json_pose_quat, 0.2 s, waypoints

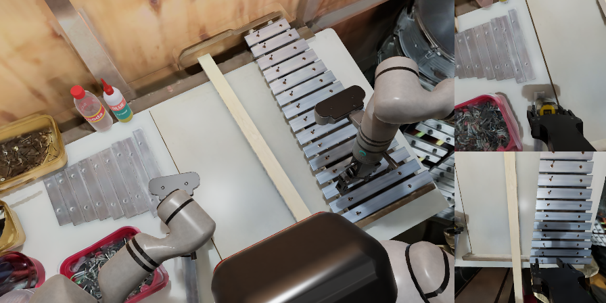R 145 -288 140, -25 -2 -97, 5 -100 0, 54. L 209 86 29, 0 7 -100, -27 -96 -6, 64. Camera 121 33 907, 26 -13 -96, -45 -90 0
{"right": {"position": [0.145, -0.288, 0.140], "rotation": [0.005, 0.992, 0.024, -0.126], "gripper": 0.054}, "left": {"position": [0.209, 0.086, 0.029], "rotation": [0.032, -0.990, 0.138, 0.006], "gripper": 0.064}}

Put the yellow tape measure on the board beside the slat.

{"right": {"gripper": 0.055}, "left": {"position": [0.208, 0.085, 0.022]}}
